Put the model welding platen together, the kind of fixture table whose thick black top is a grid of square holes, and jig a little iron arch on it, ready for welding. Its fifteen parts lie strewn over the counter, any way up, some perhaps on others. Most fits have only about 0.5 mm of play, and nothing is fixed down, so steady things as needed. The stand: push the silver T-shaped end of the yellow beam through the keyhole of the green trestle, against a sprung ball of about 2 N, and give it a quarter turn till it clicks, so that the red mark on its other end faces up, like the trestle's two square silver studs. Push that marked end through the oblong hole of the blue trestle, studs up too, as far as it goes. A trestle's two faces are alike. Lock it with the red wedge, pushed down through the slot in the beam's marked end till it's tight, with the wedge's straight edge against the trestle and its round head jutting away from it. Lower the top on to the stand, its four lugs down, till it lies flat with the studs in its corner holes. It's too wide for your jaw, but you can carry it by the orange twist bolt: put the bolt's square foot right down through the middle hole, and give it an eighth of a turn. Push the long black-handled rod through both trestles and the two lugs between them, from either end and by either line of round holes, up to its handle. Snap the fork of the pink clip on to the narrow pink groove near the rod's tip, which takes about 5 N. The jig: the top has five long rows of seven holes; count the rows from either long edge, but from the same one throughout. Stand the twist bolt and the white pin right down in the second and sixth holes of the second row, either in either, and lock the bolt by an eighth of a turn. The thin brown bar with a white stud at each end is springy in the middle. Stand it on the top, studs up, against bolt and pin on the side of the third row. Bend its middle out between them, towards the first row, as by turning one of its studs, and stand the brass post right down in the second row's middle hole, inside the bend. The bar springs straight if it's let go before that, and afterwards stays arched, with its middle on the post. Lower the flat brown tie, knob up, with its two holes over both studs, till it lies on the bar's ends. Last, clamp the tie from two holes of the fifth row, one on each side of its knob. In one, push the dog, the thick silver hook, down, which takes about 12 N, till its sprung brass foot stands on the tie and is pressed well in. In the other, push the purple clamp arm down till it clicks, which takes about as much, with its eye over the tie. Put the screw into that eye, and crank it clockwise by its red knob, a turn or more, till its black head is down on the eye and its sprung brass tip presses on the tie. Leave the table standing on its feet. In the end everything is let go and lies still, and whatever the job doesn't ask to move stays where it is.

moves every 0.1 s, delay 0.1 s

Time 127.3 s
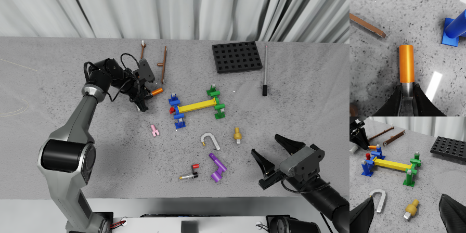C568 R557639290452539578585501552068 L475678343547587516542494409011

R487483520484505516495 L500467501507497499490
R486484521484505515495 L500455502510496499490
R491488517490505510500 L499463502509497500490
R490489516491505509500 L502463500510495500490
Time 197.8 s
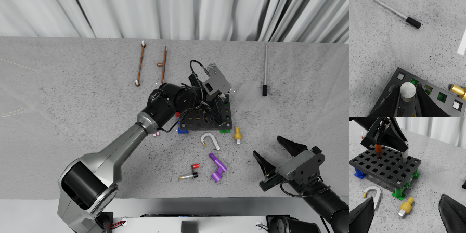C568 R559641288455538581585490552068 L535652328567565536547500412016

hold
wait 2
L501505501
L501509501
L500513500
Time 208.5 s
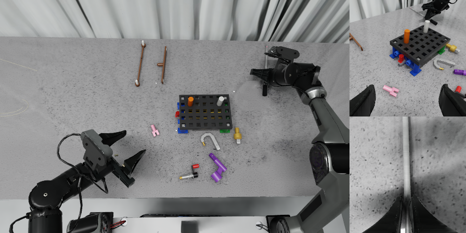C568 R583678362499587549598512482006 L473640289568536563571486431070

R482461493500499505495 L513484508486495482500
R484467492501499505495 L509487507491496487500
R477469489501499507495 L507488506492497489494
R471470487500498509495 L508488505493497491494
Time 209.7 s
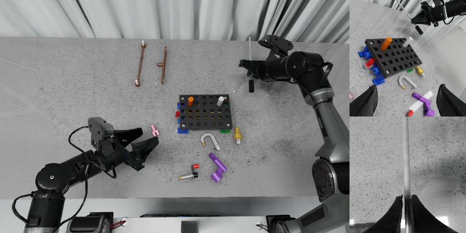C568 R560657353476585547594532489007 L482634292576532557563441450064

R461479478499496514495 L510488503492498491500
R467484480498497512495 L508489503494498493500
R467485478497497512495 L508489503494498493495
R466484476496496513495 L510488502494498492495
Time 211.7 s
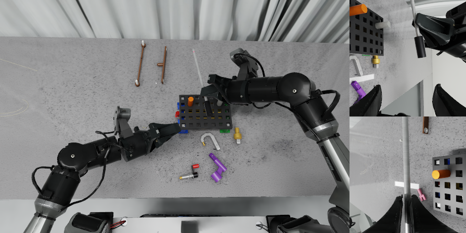C568 R517632321428562531565576502007 L497629294585530544533406500056

R477492473494494512495 L510487497495500495500
R479492477495495512495 L508488497496500495500
R481492481495496511495 L507488498497500496500
R485494486496496509495 L505489497
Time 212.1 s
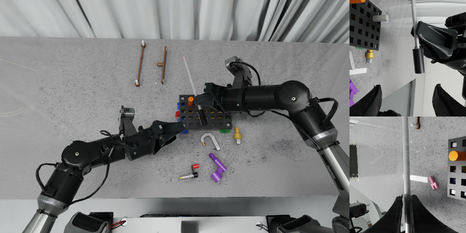C568 R512631314422557526559580503007 L500628293586530542529405509056

R487495487495497509495 L506488497498500497500
R488495488495497508495 L507488496497500496500
R487495487495497508495 L509487496496500495500
R487495487495497508495 L509487496495500495500
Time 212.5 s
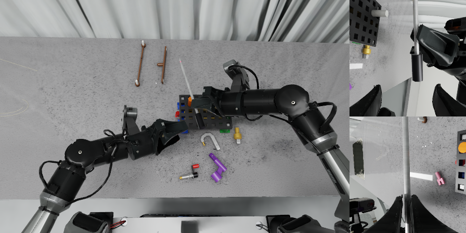C568 R511630312420554525557582503007 L502628293587530540525405516056

R489495489495497507495 L506487497498500497500
R490496492495497507495 L505488496499500497500
R492497494496498506495 L505488496499500497500
R492497494496498505495 L504488496
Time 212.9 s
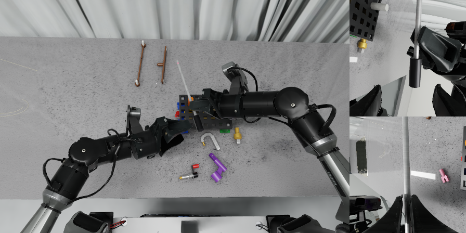C568 R510629311418552524555584504007 L504628293587529539522405522056

R493497495496498505495 L502489496
R492497495495498505495 L501489496503501499500
R493498495496498504495 L500489496504501500500
R495500496496498503495 L500489496504501500500
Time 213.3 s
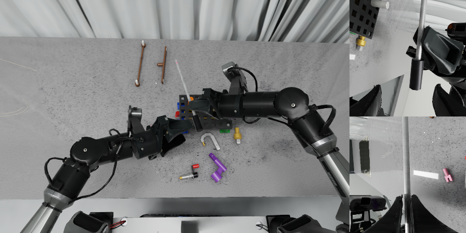C568 R508628310417550524552585503007 L505628293588529538521405525056

R497502497497498501495 L500489497505501500500
R498503498 L500491496504501500500
R499503499 L500494496503501500500
L500496497
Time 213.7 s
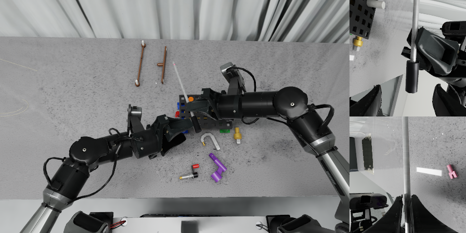C568 R508629310416550521551586502007 L505625293588528539520405523056

L499498498
hold
hold
hold
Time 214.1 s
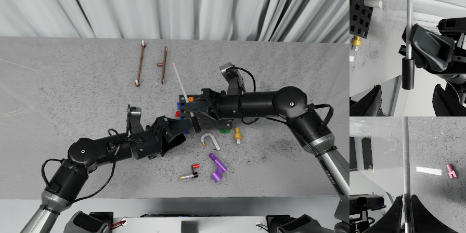C568 R508629310416550521551586502007 L505625292588527539520404521056

hold
L506502504500499500482
L511503506500499500482
L513503508500499500491
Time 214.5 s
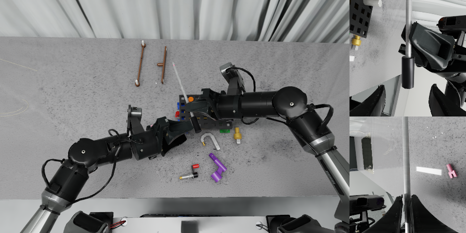C568 R508629309416550521551586502007 L506625292588527538521404520039

L511504511
L510504510
L509503508
L508503507
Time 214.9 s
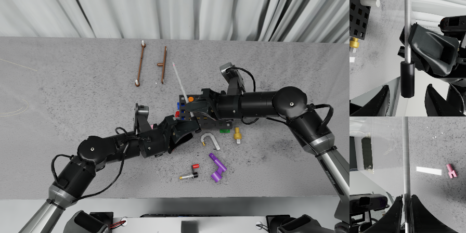C568 R508629309416550521551586502007 L509626294588527539521404520038

L508502506
L508503506
L507502505
L504502504
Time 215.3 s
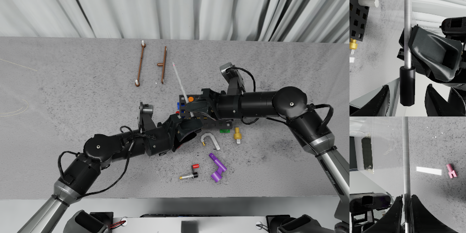C568 R508629309416550521551586501007 L512627295588527539521404520038

L502501503
L501500502500500500462
L501500502499500500462
L501500502499500500477
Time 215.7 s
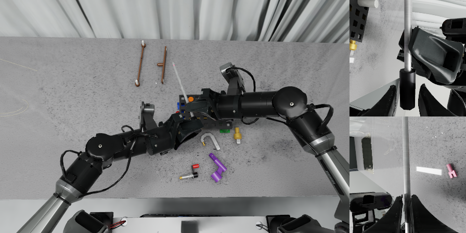C568 R508629309416550521551586501007 L512627295588527539521404520017

L501500502499500500485
L501500502500500500485
L500500501500500500485
hold
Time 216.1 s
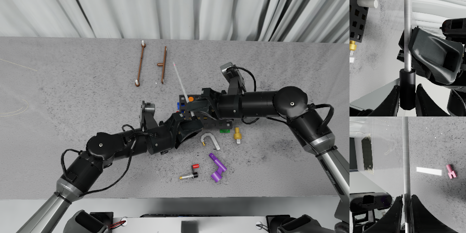C568 R508629310416550521551586501007 L512627296588527539521404520017

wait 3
R500500500500500500514
R500500500500500500514
R500500500500500500510
hold
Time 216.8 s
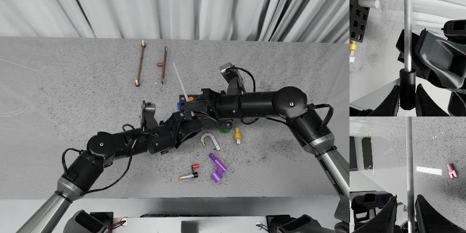C568 R507629309416550521551586502019 L512627296588528539521405521017

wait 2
R509496499
R517491497
R526487495503501500500
R530484493505501500500
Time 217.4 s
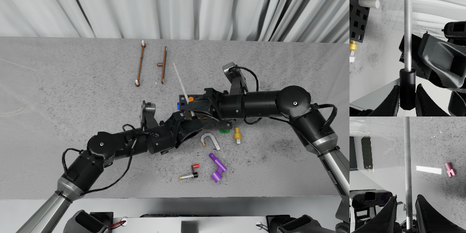C568 R511627309416550521551586501019 L512627296588528539521405521016

R532489492511501498506 L497502502505501504490
R533496491515501496506 L494505504510502508490
R533502492519501494508 L491507507515503512490
R533505493521502493506 L490509508518505515490
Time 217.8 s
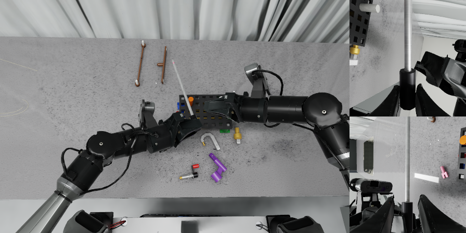C568 R521622306417548529553584513027 L511628298586530540527405513016

R532507494523503491508 L489511507519506516490
R532509495523504491506 L489513507518507517490
R532511497523504490508 L488515508517507517490
R531513497522504489506 L487515509517507517490
